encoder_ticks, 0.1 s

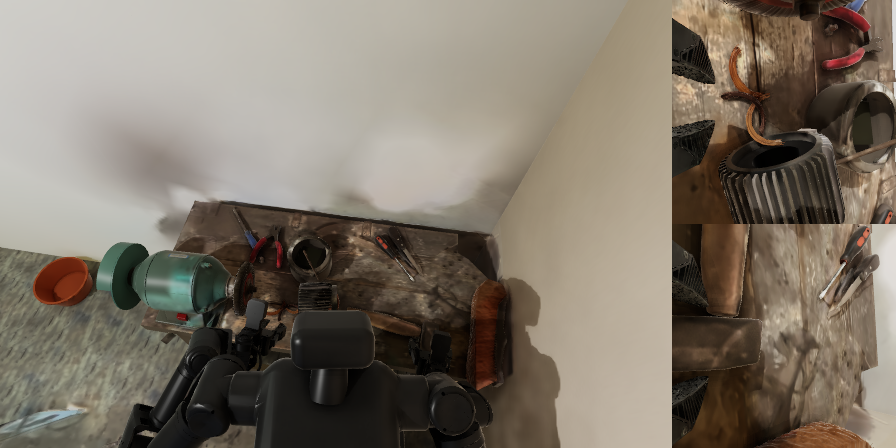R joints 61 -19 -12 -157 -43 40 -33, 245 -291 31, 70 -14 -70, -21 -98 -1, 64. L joints 29 38 16 -159 101 70 66, 270 189 89, 59 -15 -79, -23 -97 0, 35. Camera -141 -29 1297, 54 3 -84, 3 -100 -1
2748,1833,1908,258,1564,2498,1672,64,2375,2477,2227,244,3200,2850,2801,35

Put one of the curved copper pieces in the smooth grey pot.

2760,1829,1857,202,1502,2528,1639,65,2375,2477,2227,244,3200,2850,2801,34
